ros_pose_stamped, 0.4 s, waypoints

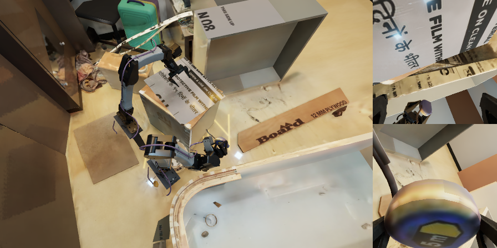R 322 -323 546, 94 24 -23, 33 -52 79, 76. L 418 133 581, 20 -64 -75, 94 -10 34, 85. Camera -63 -488 1559, 28 34 -90, 77 -63 0
right_pose: {position: {x: 0.3221, y: -0.3229, z: 0.5460}, orientation: {x: 0.648, y: 0.443, z: 0.582, w: 0.213}}
right_gripper: {position: 0.0758}
left_pose: {position: {x: 0.4182, y: 0.1332, z: 0.5812}, orientation: {x: 0.731, y: 0.581, z: -0.129, w: 0.333}}
left_gripper: {position: 0.0850}

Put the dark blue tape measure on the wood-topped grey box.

right_pose: {position: {x: 0.3543, y: -0.1965, z: 0.5903}, orientation: {x: 0.343, y: 0.627, z: 0.649, w: 0.259}}
right_gripper: {position: 0.0346}
left_pose: {position: {x: 0.3888, y: 0.0421, z: 0.6047}, orientation: {x: 0.675, y: 0.601, z: -0.275, w: 0.327}}
left_gripper: {position: 0.0859}
